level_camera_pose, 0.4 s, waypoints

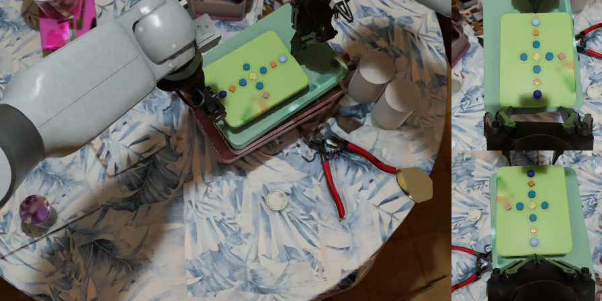R 124 910 476, -23 96 -14, -50 0 86, 0. L -27 914 387, 23 96 12, 51 -1 -86, 80. Camera 1123, 0 95 30, 100 0 0
R531727369477596486450500586000 L493729347523596512551499414080

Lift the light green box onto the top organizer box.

R533730374477596485447500585000 L498730352523596515553500415080
